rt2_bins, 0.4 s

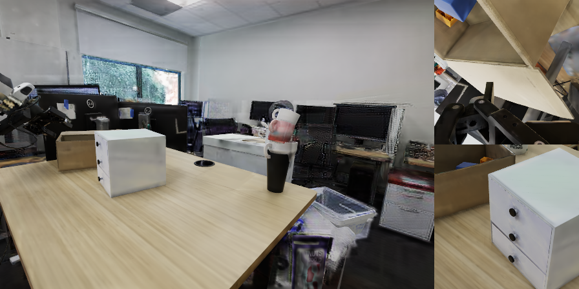R 470 423 119, 78 4 -63, -43 75 -49, 83. Camera 145 -593 277, 80 57 -21, 59 -81 5

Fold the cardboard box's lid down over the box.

0 130 132 125 127 129 130 15
